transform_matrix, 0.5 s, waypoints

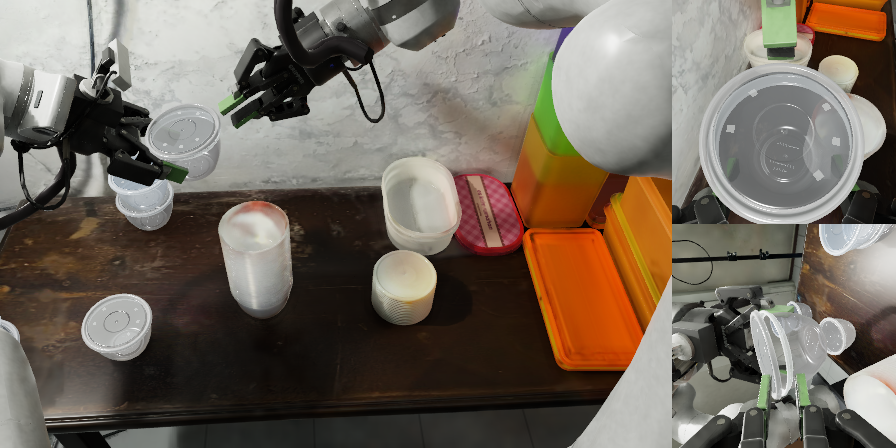R 465 116 341, -23 85 -48, 12 -46 -88, 24. L 442 200 282, 20 -76 -62, -97 -26 1, 79. Camera -189 15 829, 67 -4 -74, -6 -100 1
right matrix: 0.965 0.123 -0.232 0.465 0.262 -0.463 0.847 0.116 -0.004 -0.878 -0.479 0.341; gripper: 0.024
left matrix: 0.164 -0.966 0.201 0.442 -0.595 -0.259 -0.761 0.200 0.787 0.005 -0.617 0.282; gripper: 0.079

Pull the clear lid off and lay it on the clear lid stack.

right matrix: 0.965 0.122 -0.232 0.461 0.262 -0.462 0.847 0.133 -0.004 -0.878 -0.478 0.341
left matrix: 0.163 -0.967 0.198 0.442 -0.595 -0.257 -0.762 0.200 0.787 0.006 -0.617 0.282; gripper: 0.045
